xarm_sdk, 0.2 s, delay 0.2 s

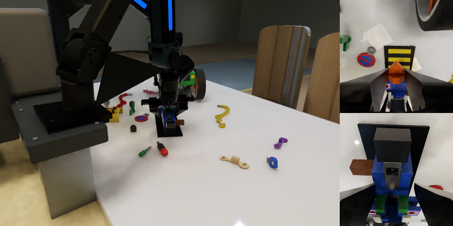R 327 -104 54, 26 43 -86, -87 49 -1, 51. L 415 49 119, -12 -23 -97, 87 -49 1, 25. Camera -146 -737 383, 56 74 -37, 79 -61 0
right.set_servo_cartesian([327.2, -104.3, 54.0, -179.2, 30.1, -119.2])
right.set_gripper_position(507)
left.set_servo_cartesian([414.5, 49.0, 118.9, 179.6, 14.8, 60.2])
left.set_gripper_position(246)

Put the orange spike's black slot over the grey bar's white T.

right.set_servo_cartesian([316.5, -133.3, 106.0, -178.4, 30.1, -119.9])
right.set_gripper_position(380)
left.set_servo_cartesian([414.5, 49.0, 119.1, 179.7, 14.8, 60.3])
left.set_gripper_position(123)
